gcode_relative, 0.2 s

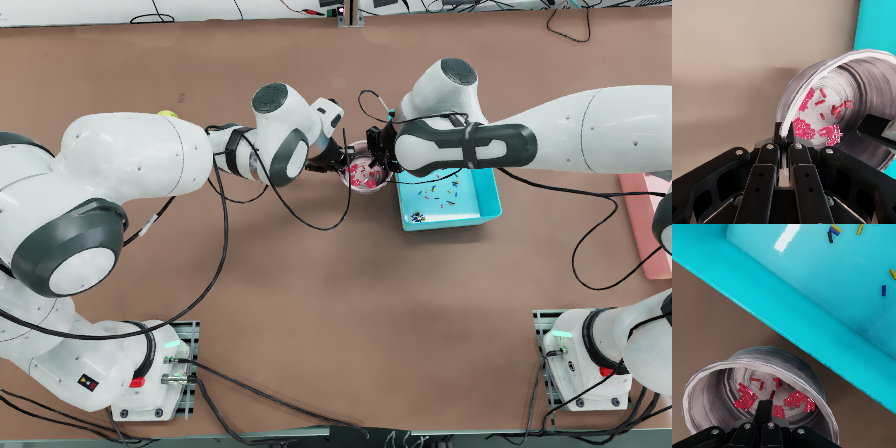R 425 -35 127, -3 34 -94, -79 -58 -19, 2. L 418 47 113, 2 -35 -94, 6 -93 35, 6. Camera -20 55 1069, 30 1 -96, -3 -100 -2

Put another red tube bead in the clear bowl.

T1 G91 G1 X0.2 Y0.0 Z-0.2 A0.0 B0.0 C0.0 S0.0
T2 G91 G1 X0.0 Y0.0 Z0.0 A0.0 B0.0 C0.0 S0.2
